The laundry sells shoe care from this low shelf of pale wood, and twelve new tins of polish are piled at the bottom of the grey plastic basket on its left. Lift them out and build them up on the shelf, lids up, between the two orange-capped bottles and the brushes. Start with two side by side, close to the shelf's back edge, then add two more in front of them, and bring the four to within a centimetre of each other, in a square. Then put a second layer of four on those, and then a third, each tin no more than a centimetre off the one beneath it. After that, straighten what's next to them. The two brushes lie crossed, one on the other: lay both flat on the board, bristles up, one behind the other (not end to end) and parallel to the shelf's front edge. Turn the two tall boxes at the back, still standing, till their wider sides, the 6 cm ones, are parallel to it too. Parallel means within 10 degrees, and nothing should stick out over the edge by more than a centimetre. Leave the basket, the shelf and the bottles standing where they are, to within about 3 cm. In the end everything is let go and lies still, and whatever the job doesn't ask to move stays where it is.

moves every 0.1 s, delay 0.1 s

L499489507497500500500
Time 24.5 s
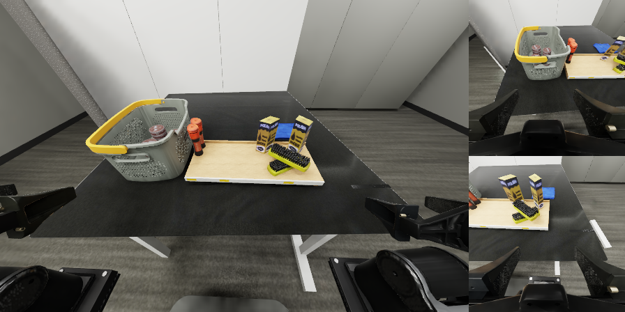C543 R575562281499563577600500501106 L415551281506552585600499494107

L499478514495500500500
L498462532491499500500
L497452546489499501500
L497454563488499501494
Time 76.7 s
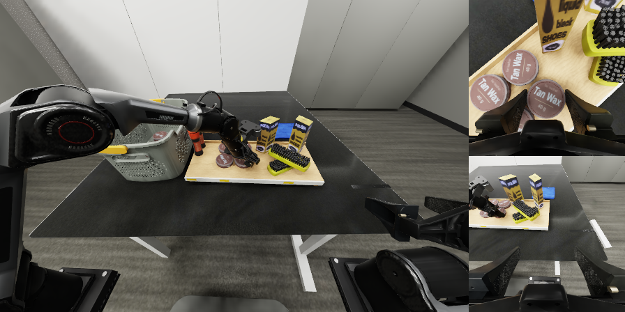C543 R575562281499563577600500501106 L508597344530589534573502431072

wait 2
L500502500
L500502500
L500502500500500500514
L500502500499500500513
L500502500499500500511
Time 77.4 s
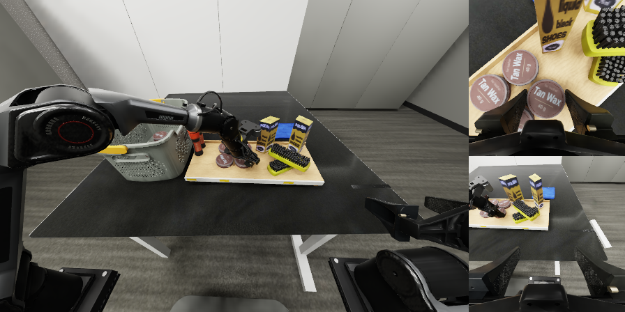C543 R575562281499563577600500501106 L508598344530589534573501431077

hold
hold
hold
L500488500
L500474500
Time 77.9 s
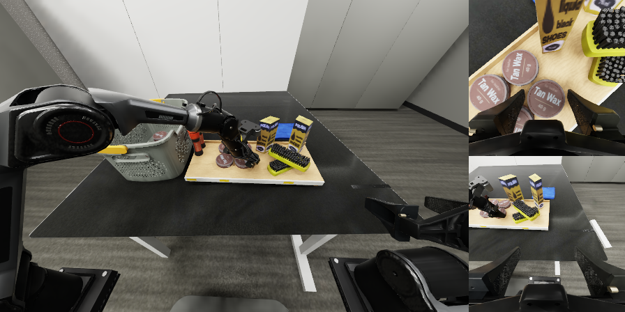C543 R575562281499563577600500501106 L508597344531589534573501431083

L497452501
L496433503
L487423507501500499500
L478422510502500499500
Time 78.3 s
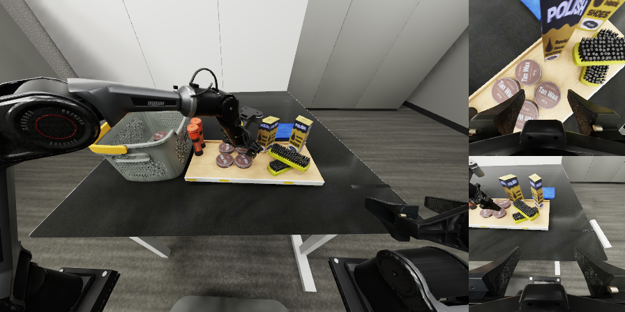C543 R575562281499563577600500501106 L508579346531589534573501431083

L463433517502500499500
L452442523502499499500
L441458529
L436469533501500498500
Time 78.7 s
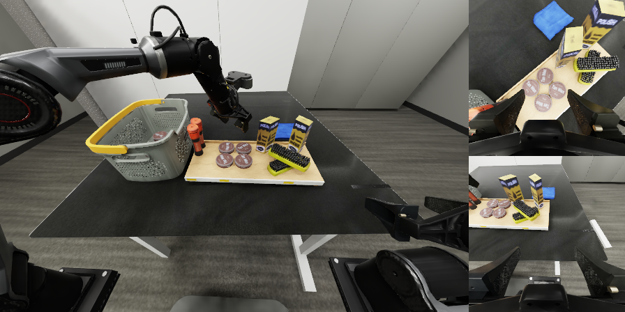C543 R575562281499563577600500501106 L495558354533587537573501432083

L433482535502500497505
L432490535504501496505
L432496535505501496500
L433500536505501495500
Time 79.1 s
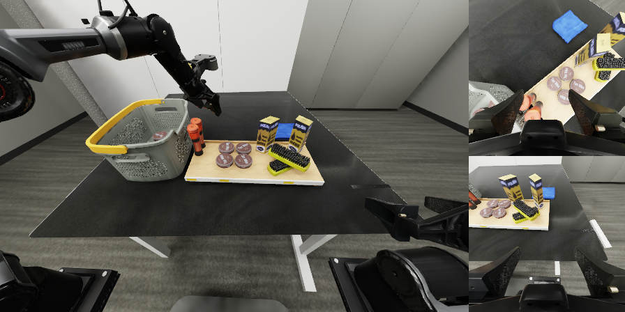C543 R575562281499563577600500501106 L474553365536585540574500433087

L434501537506501494500
L434501537507501494500
L434504538506500494505
L434507539506500494505
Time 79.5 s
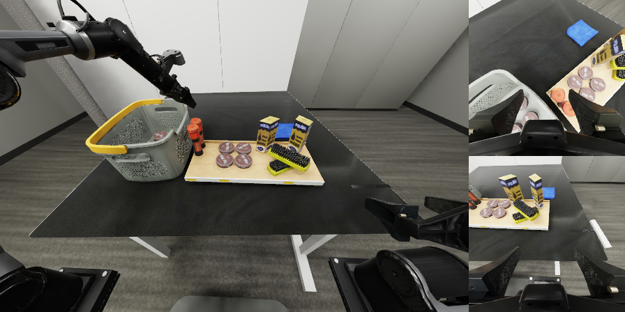C543 R575562281499563577600500501106 L448552379542578547575500433090

L438519538504501495500
L442531534503502496500
L458553523499502499500
L473570515496501501500
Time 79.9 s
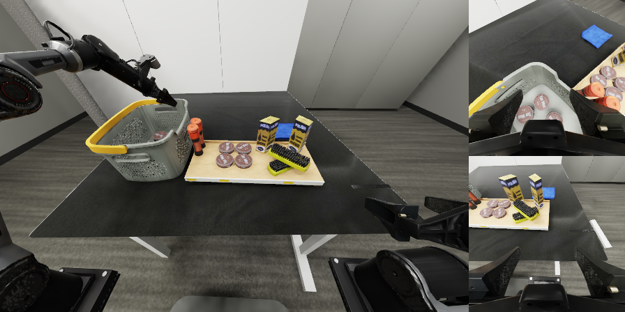C543 R575562281499563577600500501106 L426559391544573551575500434092

L490579507494501503500
L498583503493501504500
L502572500494501503500
L504558499496501502500
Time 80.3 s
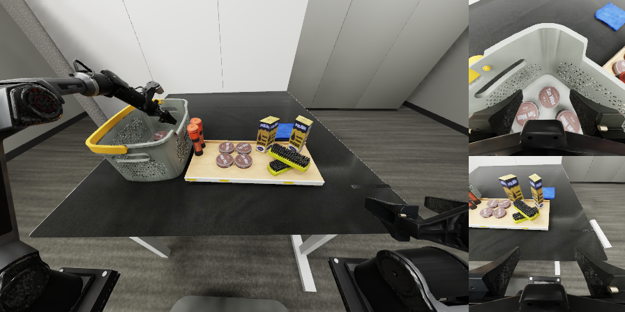C543 R575562281499563577600500501106 L423583393541578547575500434092

L505535498
L505518499
L505509499
L504507498
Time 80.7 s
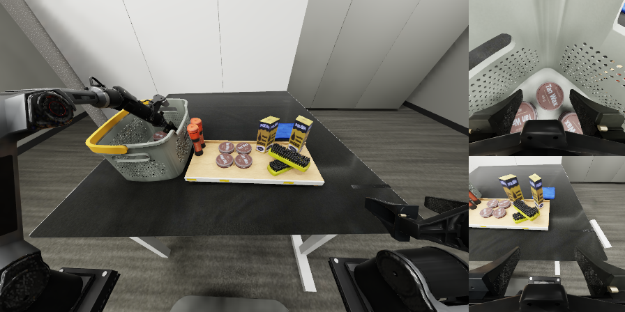C543 R575562281499563577600500501106 L423590393541579546575500434092

L505507498
L505507498
L504507498
L503506498
L501503498
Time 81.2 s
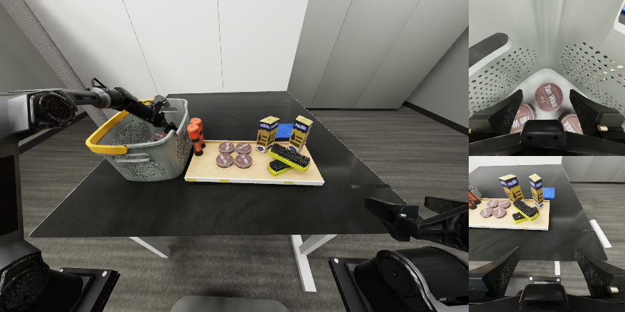C543 R575562281499563577600500501106 L424592392541579545574499433092

hold
hold
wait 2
L502509501
L505519501
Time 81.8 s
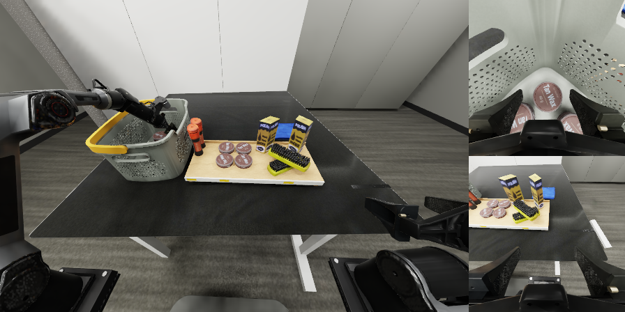C543 R575562281499563577600500501106 L424592392541579545574499433092

L505524501
L504525500
L501519500
L500512501
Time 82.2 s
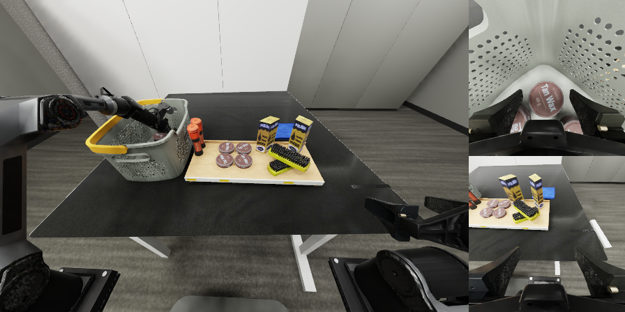C543 R575562281499563577600500501106 L425600392542579545575499433092

L500505501
L500502500
hold
hold
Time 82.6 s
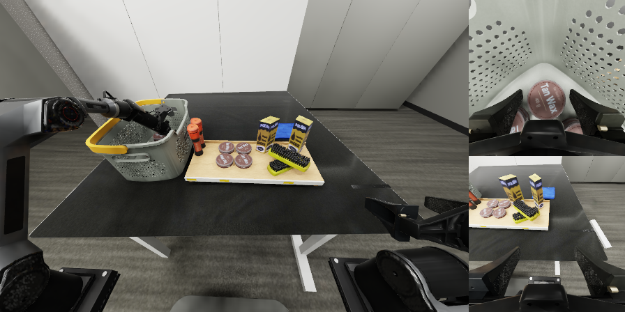C543 R575562281499563577600500501106 L425601392541579545575499433092

hold
hold
L500500500500500500460
L500500500500500500460
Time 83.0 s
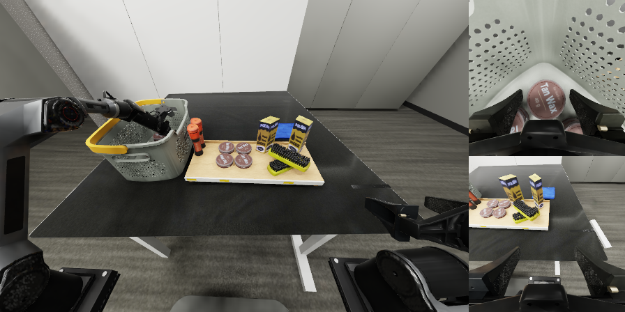C543 R575562281499563577600500501106 L425601392541579545575499433078

L500500500500500500460
L500500500500500500460
L500500500500500500460
L500500500500500500460
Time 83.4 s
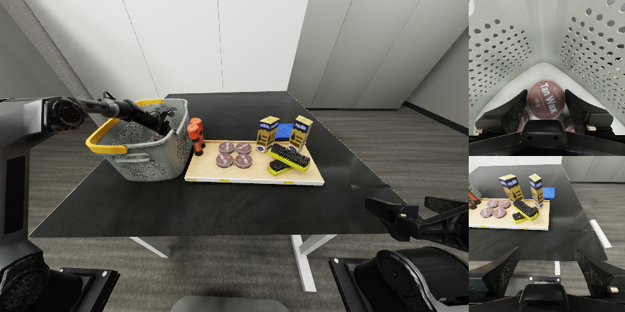C543 R575562281499563577600500501106 L425601392541579545575499433072

L500485500
L500470500
L500445500501500499490
L500421502504500498490
L500404503508501496490
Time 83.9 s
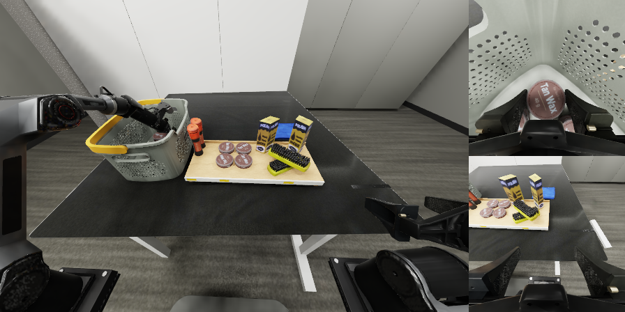C543 R575562281499563577600500501106 L426592392543579544575497433072

L499400503510501494490
L508405497510502493490
L517409493509502492490
L540428485505502495490
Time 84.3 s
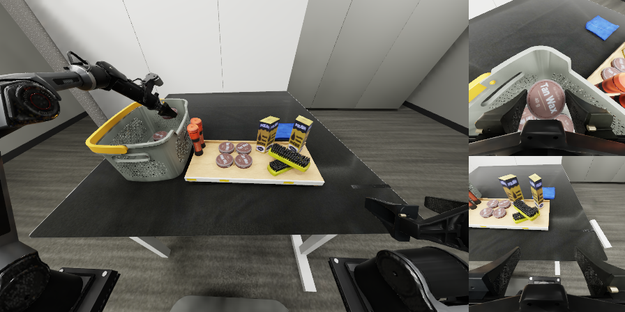C543 R575562281499563577600500501106 L428564393548571551573499432072

L560444479502503497490
L577466473499504501490
L581482470497504504490
L579491470497503505490
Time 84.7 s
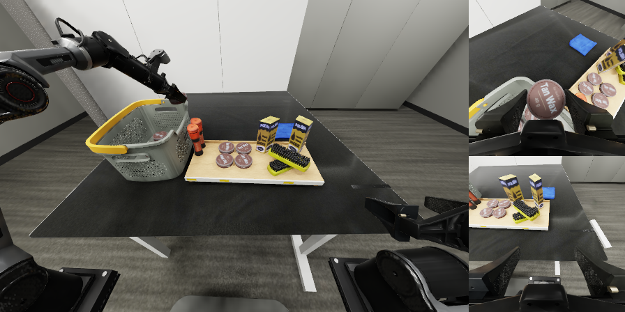C543 R575562281499563577600500501106 L447551387552570549570498429072

L575494473497501505490
L574494475498501504490
L574493476499500504490
L573499477500501503490
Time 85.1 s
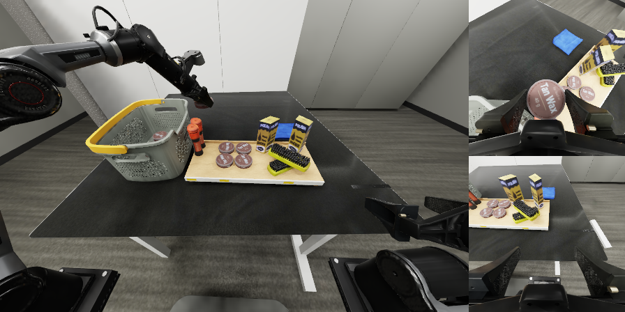C543 R575562281499563577600500501106 L474551376550576542567497425072

L573510477500501503490
L566528479499502504490
L561540483499501504490
L545555490500501503490
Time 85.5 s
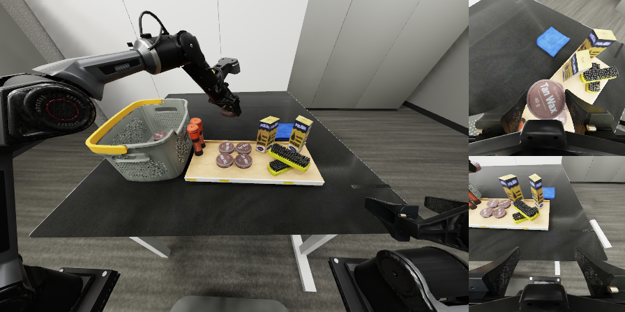C543 R575562281499563577600500501106 L502560365548580537563498422072

L533564496
L517562502503500500490
L506557505503499500490
L501540506503500500490
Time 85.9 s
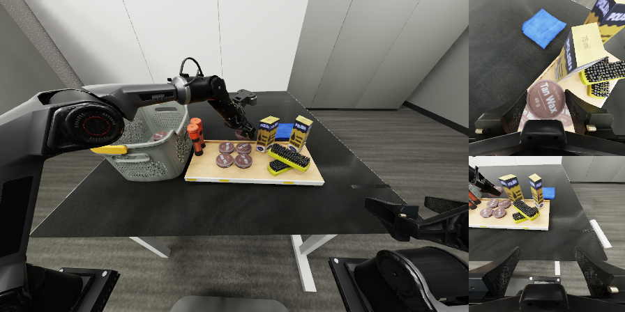C543 R575562281499563577600500501106 L509583362546582535562499422072

L501524506503500499490
L502511506503499498490
L502506506503499498490
L501504506503499498490
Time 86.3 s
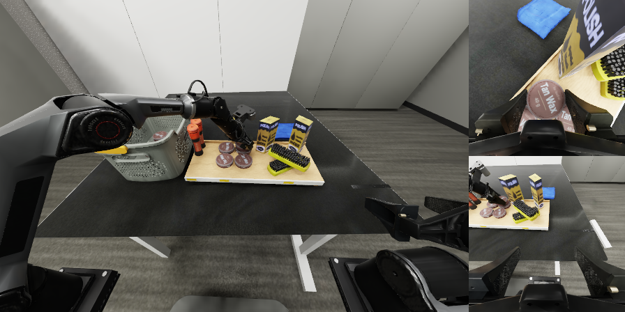C543 R575562281499563577600500501106 L509591362546581536562499422072

L501504505
L500501504
L500498504
L500496504
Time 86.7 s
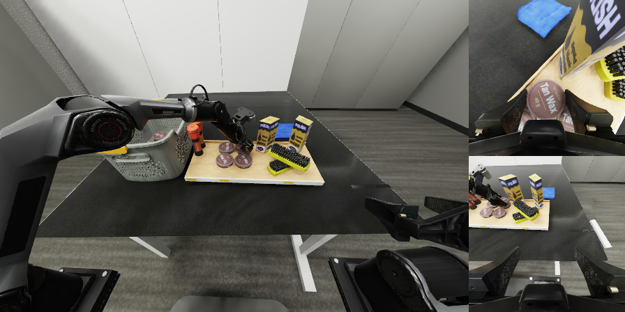C543 R575562281499563577600500501106 L509593363547581537562499422072

L500496504
L500496504
L500497504
L500497503
L500497503
L499497503
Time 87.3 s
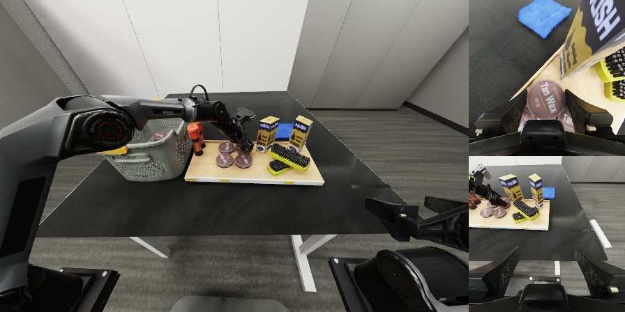C543 R575562281499563577600500501106 L510593363547580537562500422072

L499498502
L499498501
hold
hold
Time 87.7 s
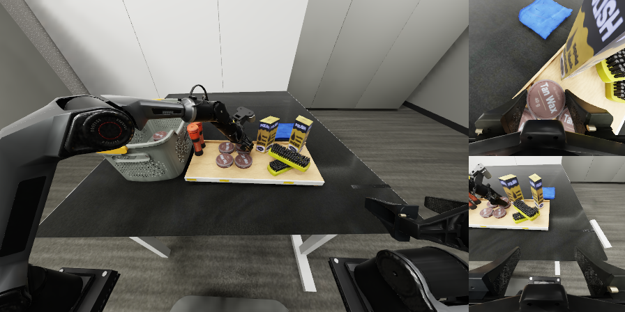C543 R575562281499563577600500501106 L509593363547580538563500422072

hold
L500500500
L500501500
L500501500500500500514
L500501500499500500513
L500501499499500501511
hold
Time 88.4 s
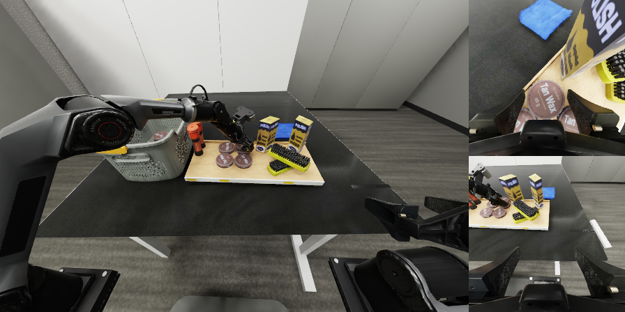C543 R575562281499563577600500501106 L509592364547580538563500422083

L500502499
L500503498
L499489498
L499476499
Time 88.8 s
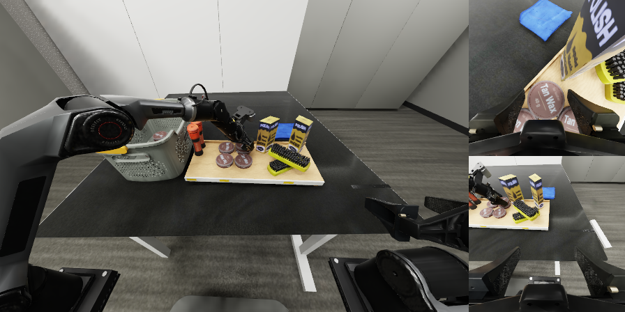C543 R575562281499563577600500501106 L510592364547580538563500422083

L495454499
L490434500500499501500
L476424502499498501500
L463423503499497502500
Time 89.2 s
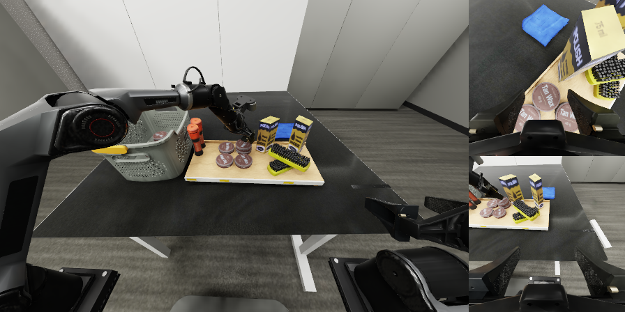C543 R575562281499563577600500501106 L508579364546581536562500422083

L447437503499496502500
L434450504499495502500
L425467504499496502500
L421481503499497502500
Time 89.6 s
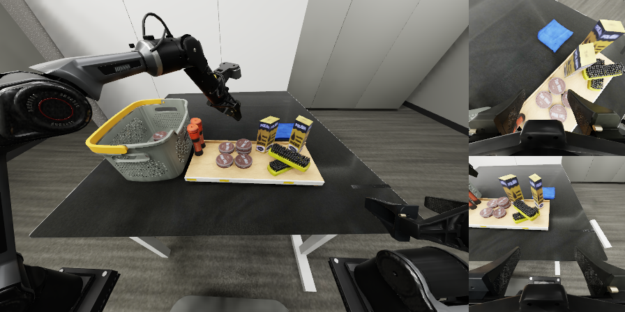C543 R575562281499563577600500501106 L489555367543581539567501426083

L421493501498498501506
L422498501499498500506
L422500501499498499505
L423499501500498498500
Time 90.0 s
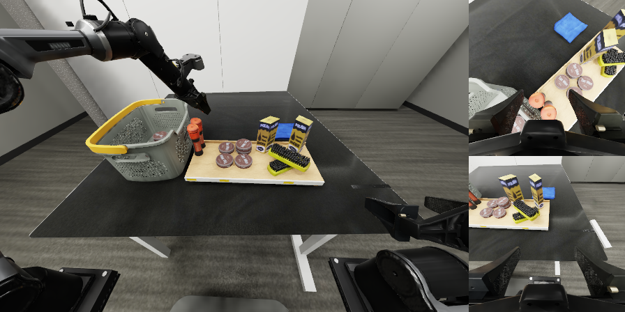C543 R575562281499563577600500501106 L464553368540583540570500429089

L424500501
L424501501501499498500
L429516500499499500500
L434531499497498502500
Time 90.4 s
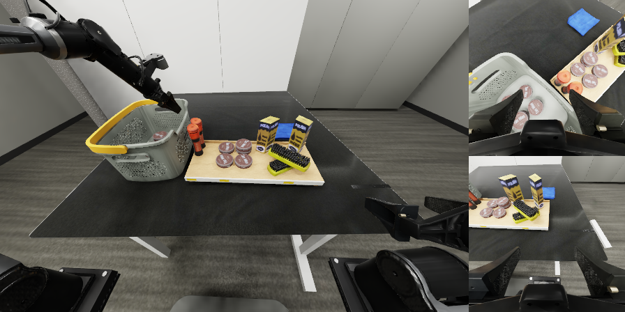C543 R575562281499563577600500501106 L434554371540581543573500432090

L454553498493498505500
L472570497490499507500
L489581498489499507500
L495585498489499508500
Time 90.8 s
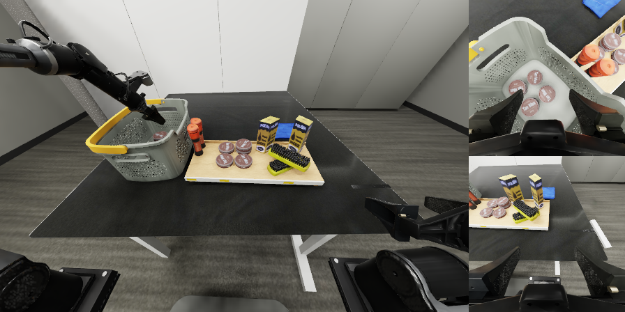C543 R575562281499563577600500501106 L422568370535586538575499433090

L499571498493500507500
L501557498496501504500
L501534498
L501517499
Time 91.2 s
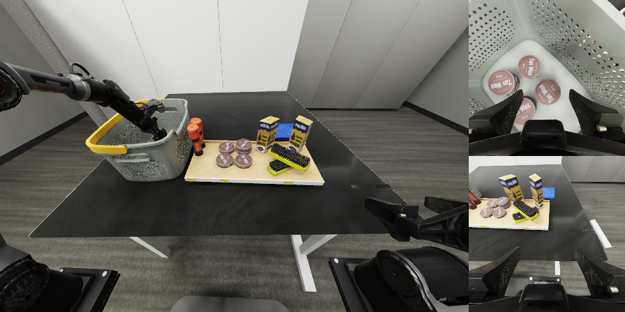C543 R575562281499563577600500501106 L421591369528591531575499434090

L502508499
L502505498
L503505498
L503505498
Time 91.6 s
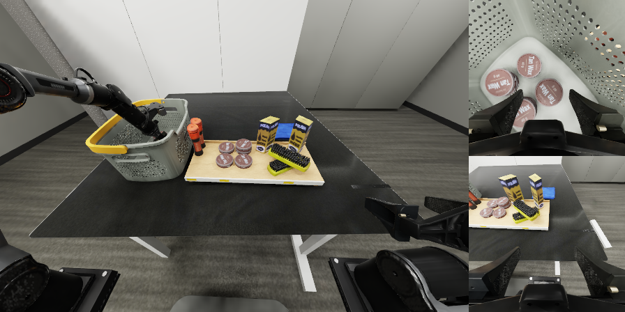C543 R575562281499563577600500501106 L421591370528591531575500433090

L502505498
L502504498
L502503498
hold
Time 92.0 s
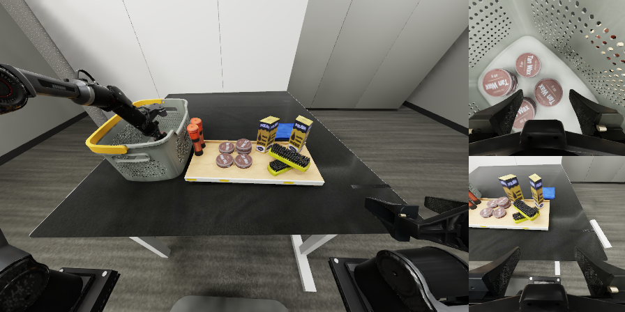C543 R575562281499563577600500501106 L421592369529591531575499433090

hold
hold
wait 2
L502509501
L504519501
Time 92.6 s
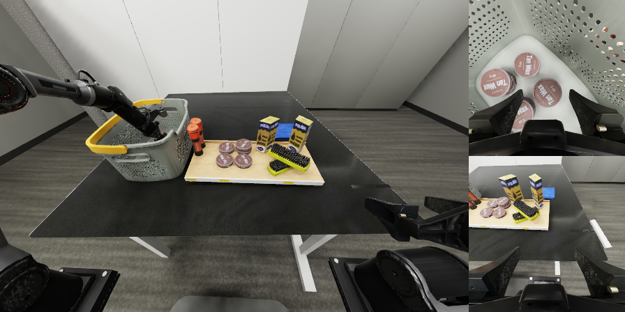C543 R575562281499563577600500501106 L422593369529591531575499433090

L503524501
L502524500
L500517500
L500512500
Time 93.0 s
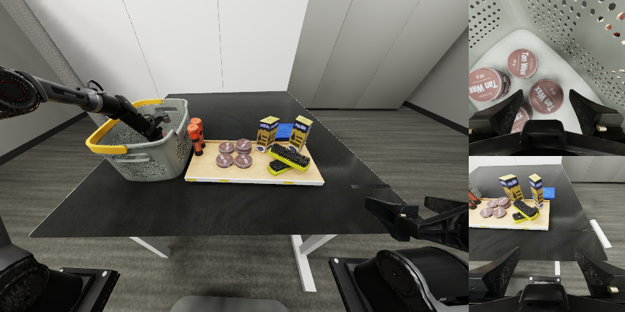C543 R575562281499563577600500501106 L423600369529591530574499433090

L500506501
L500503501
hold
hold
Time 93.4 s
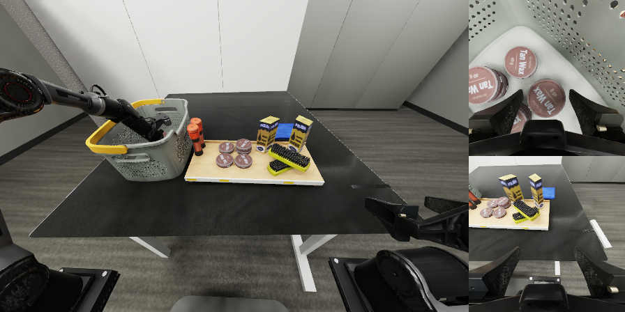C543 R575562281499563577600500501106 L423602369529591531575499433090

hold
L500500500500500500460
L500500500500500500460
L500500500500500500460
L500500500500500500460
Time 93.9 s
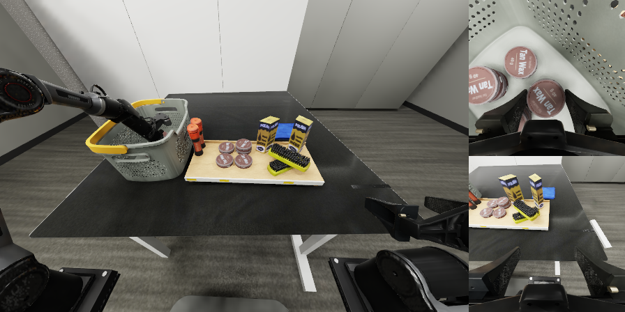C543 R575562281499563577600500501106 L423602369529591531575499433072

L500500500500500500460
L500500500500500500460
L500485500
L500471500
L500445500502500498490
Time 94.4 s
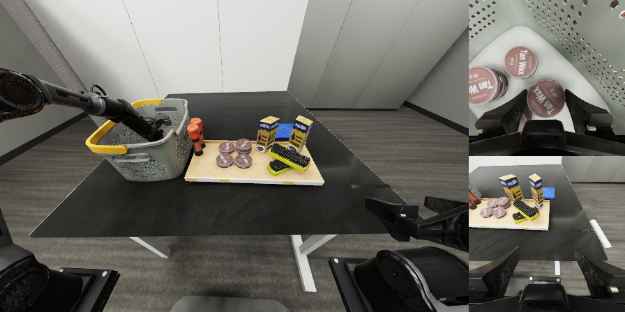C543 R575562281499563577600500501106 L423601369529591530575498434072

L500422502505500497490
L500407503509501495490
L501403502511501493490
L512408500512502491490
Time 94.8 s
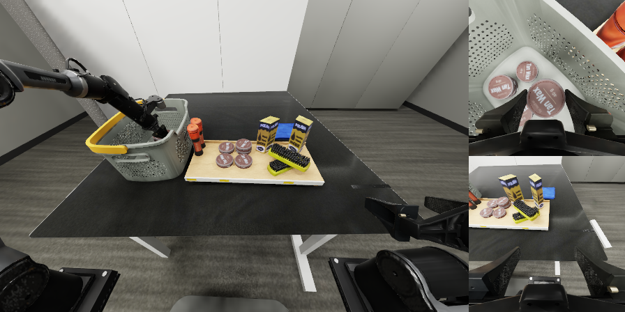C543 R575562281499563577600500501106 L424577370534587534573499432072

L525411498512503489490
L547427496510505491490
L565440494507506493490
L579461492503506496490
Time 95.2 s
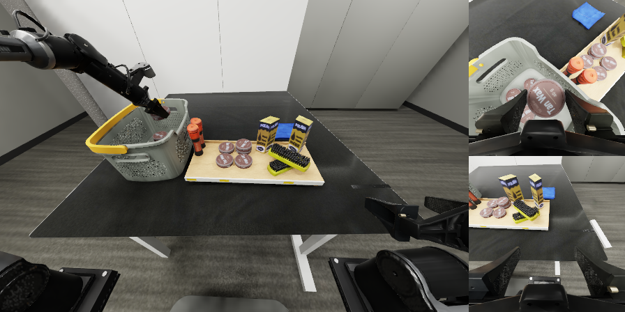C543 R575562281499563577600500501106 L436555370544580542570499429072

L583475491501506498490
L582485491500505500490
L580492494500504501490
L579499495500504501490
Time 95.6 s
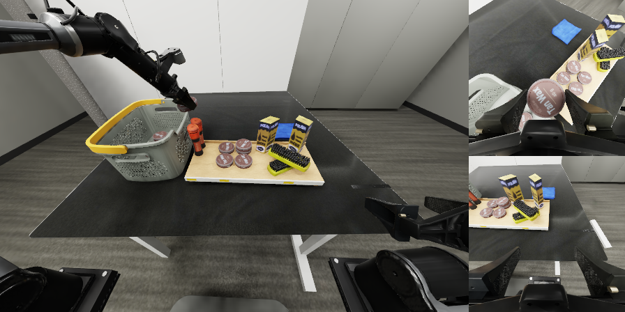C543 R575562281499563577600500501106 L465550367549579538563498423072

L578502496501503501490
L563524497500503503490
L548544499498503506490
L524563503496503509490
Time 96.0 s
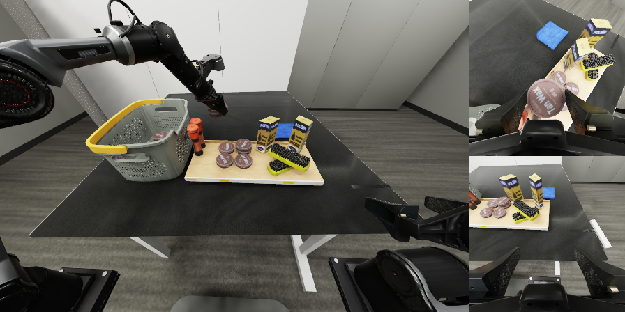C543 R575562281499563577600500501106 L489558363548581532558498419072

L507573506494502512490
L498566506494501513490
L495559504494500513490
L497540504497500509490
